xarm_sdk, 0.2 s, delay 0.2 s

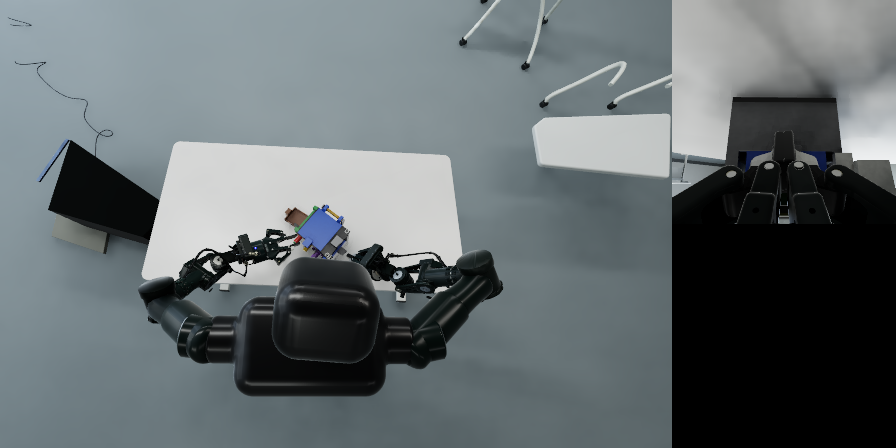R 285 -104 69, 43 57 -70, -80 60 0, 3. L 329 96 120, 38 -89 -24, -92 -39 0, 29. Camera 10 -45 1283, 31 0 -95, 2 -100 1
right.set_servo_cartesian([284.5, -104.2, 69.4, -179.8, 45.3, -126.7])
right.set_gripper_position(29)
left.set_servo_cartesian([328.5, 95.7, 119.6, 179.6, -75.9, -66.4])
left.set_gripper_position(279)

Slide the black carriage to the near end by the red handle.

right.set_servo_cartesian([276.4, -113.2, 68.0, -180.1, 44.9, -127.0])
left.set_servo_cartesian([328.5, 95.6, 119.6, 179.7, -75.9, -66.5])
left.set_gripper_position(273)
